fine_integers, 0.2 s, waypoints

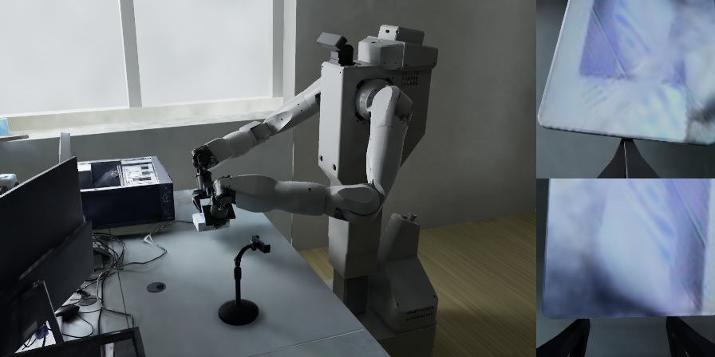R 628 16 61, 0 53 -85, 100 -3 -2, 60. L 646 178 82, 3 -54 -84, -100 -2 -2, 0. Base. Head 0 50. Camera 1032 1815 869, -31 -89 -34, -94 33 0
62760,1602,6086,-19374,-18626,-5315,5991,64566,17827,8186,19153,-18966,5860,0,0,0,0,0,8768

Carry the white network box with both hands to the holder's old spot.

63163,4466,6155,-19326,-18622,-5359,6010,64937,20683,8341,19185,-19024,5883,0,0,0,2,0,8781
